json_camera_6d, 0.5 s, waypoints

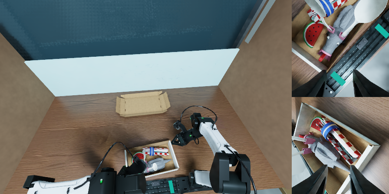R 171 272 731, -67 52 53, 61 -2 79, 29. L -49 376 568, 31 37 88, 75 47 -46, 36. Camera 872, -2 -65 -76
{"right": {"position": [0.171, 0.272, 0.731], "rotation": [-0.423, -0.853, 0.307, 0.608, -0.017, 0.794], "gripper": 0.029}, "left": {"position": [-0.049, 0.376, 0.568], "rotation": [0.583, -0.800, 0.138, 0.752, 0.468, -0.463], "gripper": 0.036}}

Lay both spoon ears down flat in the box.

{"right": {"position": [0.171, 0.272, 0.732], "rotation": [-0.423, -0.852, 0.307, 0.609, -0.016, 0.793], "gripper": 0.028}, "left": {"position": [-0.057, 0.351, 0.590], "rotation": [0.771, -0.601, -0.209, 0.380, 0.698, -0.607], "gripper": 0.036}}
